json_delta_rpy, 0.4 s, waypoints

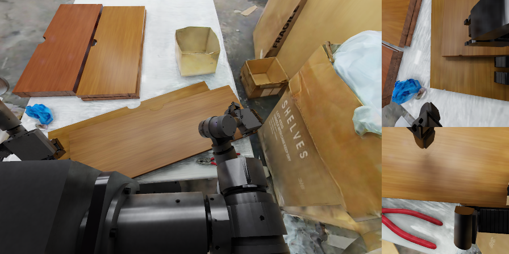R 365 -543 75, 11 28 -95, 14 94 29, 124, tips -60 -28 152, -124 -196 135, -94 -211 134, -6 -90 64. L 271 282 111, 59 46 -66, -31 -62 -72, 122, tips -61 50 146, -93 189 127, -69 211 123, -11 105 33. Camera 27 -297 758, 44 -4 -90, -4 -100 2

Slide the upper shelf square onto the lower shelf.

{"right": {"position": {"x": 11.4, "y": 22.1, "z": 0.7}, "rotation": {"roll": 0.0, "pitch": -0.6, "yaw": 0.4}, "thumb": {"thumb_x": 0.1, "thumb_y": 0.2, "thumb_z": 0.0}, "index": {"index_x": 1.2, "index_y": 1.4, "index_z": 0.9}, "middle": {"middle_x": -0.4, "middle_y": -0.5, "middle_z": -0.3}, "ring": {"ring_x": 0.0, "ring_y": 0.1, "ring_z": -0.2}}, "left": {"position": {"x": 4.6, "y": 18.1, "z": -0.2}, "rotation": {"roll": -0.7, "pitch": -0.6, "yaw": 0.4}, "grip": 0.96, "thumb": {"thumb_x": -0.1, "thumb_y": 0.0, "thumb_z": 0.0}, "index": {"index_x": -0.1, "index_y": 0.1, "index_z": 0.0}, "middle": {"middle_x": -0.5, "middle_y": 0.8, "middle_z": -0.4}, "ring": {"ring_x": -0.1, "ring_y": 0.0, "ring_z": -0.5}}}
